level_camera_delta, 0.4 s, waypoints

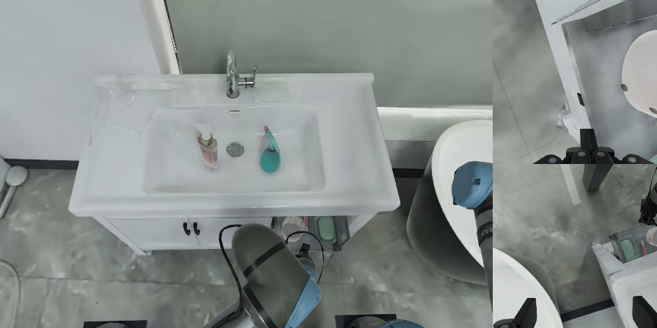R 541 735 268, 0 100 -1, -95 0 32, 87. L 234 1342 288, 13 88 45, 24 -47 85, 0. Camera 972, 1 89 46, 100 -1 0

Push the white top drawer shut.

R500500500500500500501 L502501528499498500501
